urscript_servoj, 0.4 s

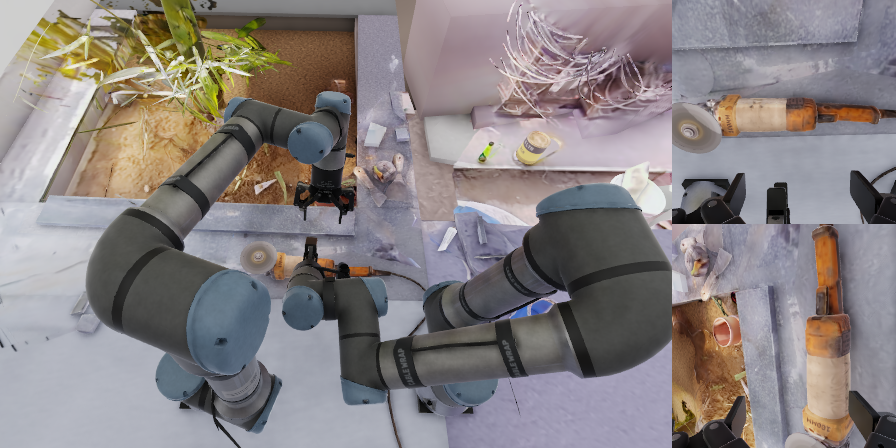R joints 4 -79 -135 -59 50 188, 279 50 166, 64 2 -77, -77 7 -63, 88. L joints -109 -100 -92 -102 87 344, 368 22 227, -41 8 -91, -6 -100 -6, 88. Camera -91 -8 1026, 49 -1 -87, 2 -100 2
servoj([0.0761, -1.3728, -2.3526, -1.0218, 0.8806, 3.2824]) # right
rq_move(0) # right
servoj([-1.9005, -1.7484, -1.6024, -1.7871, 1.5138, 6.0020]) # left
rq_move(0) # left

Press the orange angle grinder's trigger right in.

halt
